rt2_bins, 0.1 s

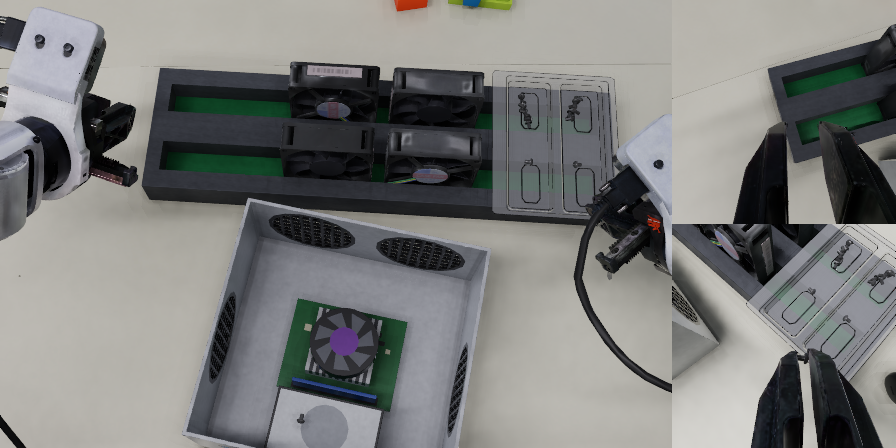R 337 -167 109, 51 45 -73, 66 -75 0, 6. L 385 219 154, 69 -23 -69, -31 -95 1, 17. Camera 89 35 721, 34 1 -94, 4 -100 0

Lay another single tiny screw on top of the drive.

0 121 136 130 126 130 142 255 128 128 128 128 128 128 200
